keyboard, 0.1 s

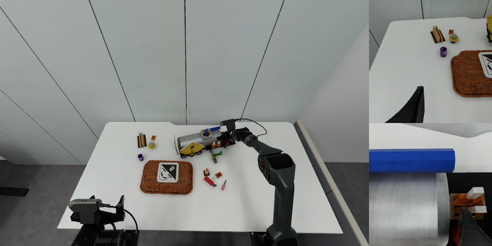R 239 855 593, -13 83 55, 97 -1 24, 18. L -290 643 173, -3 52 86, 100 5 1, 100. Camera 955, -1 77 63, 100 2 0

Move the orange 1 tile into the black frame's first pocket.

R> d1 r4 s3 x1
